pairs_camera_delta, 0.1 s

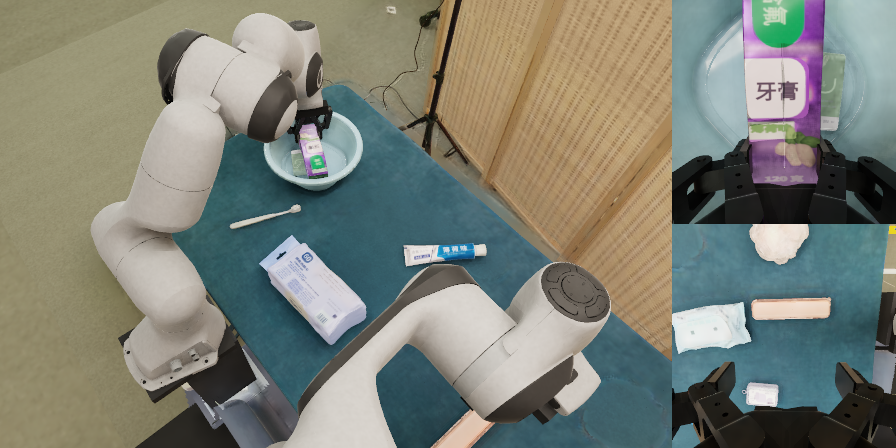R 244 240 779, 2 53 85, -79 53 -31, 85. L -75 -239 1394, 2 63 77, -98 16 -11, 46. Camera 1109, 0 -53 -85

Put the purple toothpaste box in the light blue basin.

R: position x=+0 y=+0 z=+0 | L: position x=+1 y=-5 z=+1 rotation rx=+0.3 ry=+0.4 rz=-0.5 grip=-40
